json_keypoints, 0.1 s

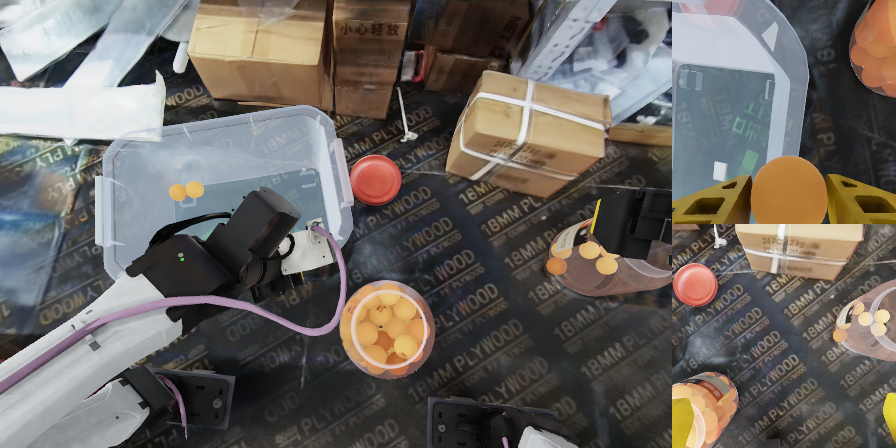R 276 -322 481, 45 -2 -89, -2 -100 1, 94. L 237 84 269, 27 -27 -92, -91 -40 -14, 37. Camera 142 0 844, 26 3 -96, 10 -100 0
{"right": {"points": [222.1, -320.3, 587.4, 277.7, -265.1, 480.1, 275.3, -379.4, 480.9]}, "left": {"points": [205.5, 116.9, 379.6, 211.5, 72.9, 264.5, 263.2, 95.6, 272.7]}}

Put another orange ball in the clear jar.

{"right": {"points": [222.0, -320.2, 587.5, 277.6, -265.0, 480.2, 275.2, -379.4, 481.0]}, "left": {"points": [190.2, 89.1, 390.7, 189.6, 43.0, 276.6, 241.1, 62.3, 281.8]}}
